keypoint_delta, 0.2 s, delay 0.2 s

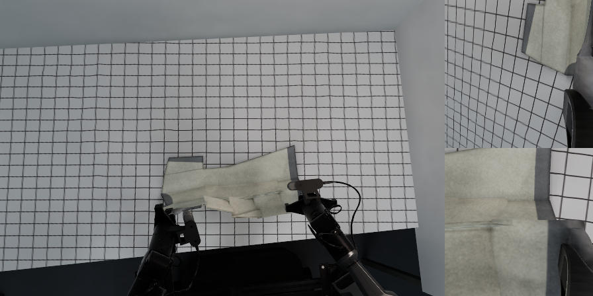R 245 1281 37, -3 93 37, 99 -1 10, 12. L -149 1193 -16, 3 85 53, 21 51 -83, 12. Camera 1461, 0 99 14, 100 0 0

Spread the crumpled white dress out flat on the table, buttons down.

R501541481512508477489509475 L500543479505510469510529453
